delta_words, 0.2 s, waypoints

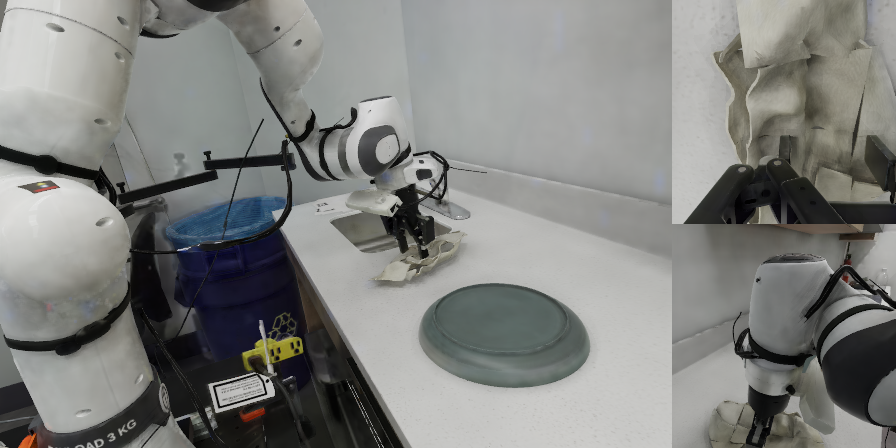R 116 371 841, 13 99 8, -59 1 81, 58. Camera 404, -5 31 95, 99 16 0

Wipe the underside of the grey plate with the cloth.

R left 2 down 20 away 5 cw 1 tipleft 1 close 41
